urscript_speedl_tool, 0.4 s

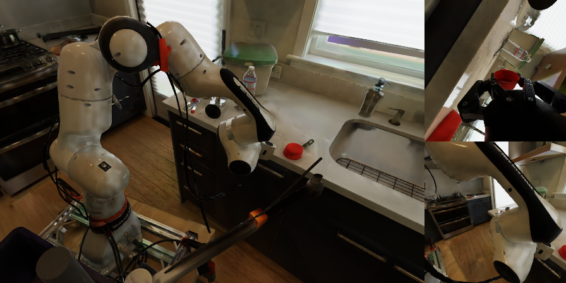R 198 578 808, 33 16 93, -42 -86 30, 59. Camera 651, 0 65 76, 100 0 0

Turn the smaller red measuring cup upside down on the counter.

speedl(in_tool([0.009, -0.045, -0.001, 0.06, -0.12, -1.44]), a=5)
rq_move(196)
